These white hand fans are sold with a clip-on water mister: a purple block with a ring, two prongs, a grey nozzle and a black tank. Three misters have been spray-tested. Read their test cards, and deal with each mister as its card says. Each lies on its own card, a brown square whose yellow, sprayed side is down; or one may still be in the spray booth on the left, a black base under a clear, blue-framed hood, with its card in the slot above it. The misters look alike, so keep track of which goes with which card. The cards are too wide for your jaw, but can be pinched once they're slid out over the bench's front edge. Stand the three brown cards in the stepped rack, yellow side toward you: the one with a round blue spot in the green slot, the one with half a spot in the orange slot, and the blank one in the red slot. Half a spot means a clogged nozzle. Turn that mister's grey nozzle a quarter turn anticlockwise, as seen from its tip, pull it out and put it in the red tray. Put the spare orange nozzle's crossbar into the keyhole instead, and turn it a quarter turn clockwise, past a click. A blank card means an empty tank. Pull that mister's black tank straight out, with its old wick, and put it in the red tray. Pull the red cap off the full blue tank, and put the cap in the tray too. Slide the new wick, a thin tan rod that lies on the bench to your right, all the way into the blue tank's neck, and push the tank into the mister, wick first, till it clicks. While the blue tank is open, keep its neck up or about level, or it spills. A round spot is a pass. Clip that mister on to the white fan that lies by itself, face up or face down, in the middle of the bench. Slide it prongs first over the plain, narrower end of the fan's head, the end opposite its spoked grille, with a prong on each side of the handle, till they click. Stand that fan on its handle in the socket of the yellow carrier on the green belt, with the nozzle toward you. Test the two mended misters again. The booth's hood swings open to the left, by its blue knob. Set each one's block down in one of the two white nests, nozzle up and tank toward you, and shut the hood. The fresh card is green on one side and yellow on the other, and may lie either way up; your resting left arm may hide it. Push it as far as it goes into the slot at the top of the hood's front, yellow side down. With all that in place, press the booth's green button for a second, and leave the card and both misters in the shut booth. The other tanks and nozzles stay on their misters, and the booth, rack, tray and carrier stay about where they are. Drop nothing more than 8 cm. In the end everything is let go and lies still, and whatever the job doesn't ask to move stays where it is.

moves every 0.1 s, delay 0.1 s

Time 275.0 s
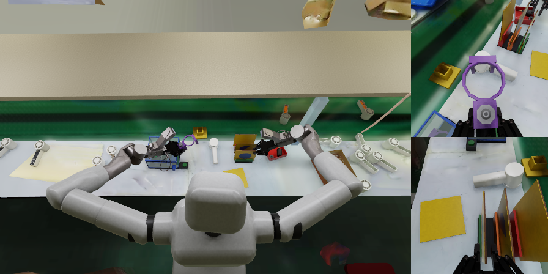C559 R563780394429571501501500600016e625704319 L468768395570558542551500414030e378694307

R519472501500500500532
R495465503501501501520
R466465502
R456472498501504501500
R462480499502509501500
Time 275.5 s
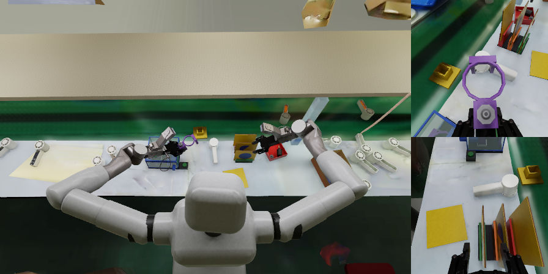C559 R559768394429571502504501600047e626701316 L468768395570558542551500414030e378694307

R470490498502514502500
R474495498502517502500
R476498496502518502500
R475498495502518502500
R475500495502518502500
